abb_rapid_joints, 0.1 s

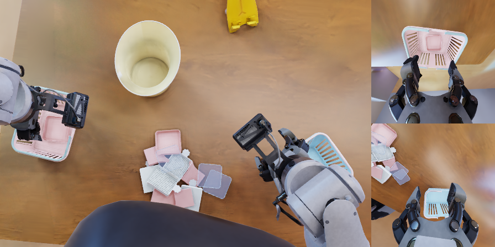R joints -80 -63 67 -123 -67 -24 82, 359 -127 146, 37 29 -88, 83 -53 18, 70. L joints -8 -10 34 -117 40 -33 -51, 271 366 127, 0 0 -100, -98 -18 0, 69. Camera 195 12 1055, 17 6 -98, 30 -95 0
T_ROB_R: MoveAbsJ [-80.2,-62.8,66.9,-122.9,-66.8,-23.5,82.1], vmax, fine, tool0;
T_ROB_R: g_MoveTo 69.8;
T_ROB_L: MoveAbsJ [-7.7,-10.2,33.9,-116.5,40.1,-32.6,-50.5], vmax, fine, tool0;
T_ROB_L: g_MoveTo 68.9;

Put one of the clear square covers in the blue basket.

T_ROB_R: MoveAbsJ [-74.1,-61.7,58.7,-119.9,-64.2,-25.8,86.8], vmax, fine, tool0;
T_ROB_R: g_MoveTo 69.0;
T_ROB_L: MoveAbsJ [-7.8,-10.2,33.9,-116.6,40.2,-32.6,-50.5], vmax, fine, tool0;
T_ROB_L: g_MoveTo 68.8;
